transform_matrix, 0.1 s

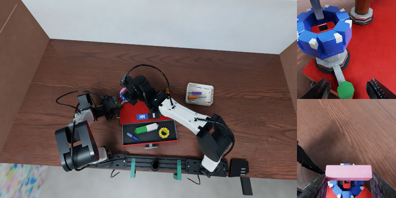R 332 178 181, 42 68 -60, 85 -52 0, 45. L 284 222 87, 52 -70 -50, -81 -59 -1, 34. Camera -15 52 931, 38 1 -92, 7 -100 1
right matrix: 0.311 0.853 0.419 0.332 0.510 -0.522 0.684 0.178 0.802 0.001 -0.597 0.181; gripper: 0.045
left matrix: 0.292 -0.805 0.516 0.284 -0.406 -0.593 -0.695 0.222 0.866 -0.006 -0.500 0.087; gripper: 0.034

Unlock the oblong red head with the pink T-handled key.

right matrix: 0.303 0.857 0.417 0.330 0.514 -0.516 0.686 0.179 0.803 0.006 -0.596 0.179; gripper: 0.000
left matrix: 0.315 -0.796 0.517 0.287 -0.402 -0.605 -0.687 0.220 0.860 0.008 -0.510 0.082
